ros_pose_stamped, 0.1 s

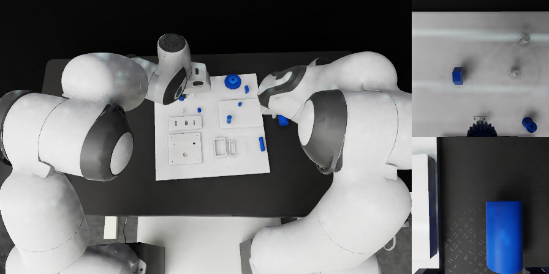R 451 -307 70, -3 19 -98, 2 -98 -19, 48. L 529 36 100, 0 1 -100, 3 -100 -1, 14. Camera 15 -39 1057, 35 0 -94, -4 -100 -1
right_pose: {position: {x: 0.4515, y: -0.3075, z: 0.0697}, orientation: {x: -0.995, y: -0.014, z: 0.011, w: 0.096}}
right_gripper: {position: 0.0478}
left_pose: {position: {x: 0.5286, y: 0.0356, z: 0.0997}, orientation: {x: -1.000, y: -0.016, z: 0.002, w: 0.003}}
left_gripper: {position: 0.0142}

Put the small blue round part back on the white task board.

right_pose: {position: {x: 0.4373, y: -0.3199, z: 0.0719}, orientation: {x: -0.994, y: -0.014, z: 0.002, w: 0.108}}
right_gripper: {position: 0.0490}
left_pose: {position: {x: 0.5542, y: -0.0427, z: 0.0823}, orientation: {x: -1.000, y: -0.015, z: 0.005, w: 0.001}}
left_gripper: {position: 0.0000}
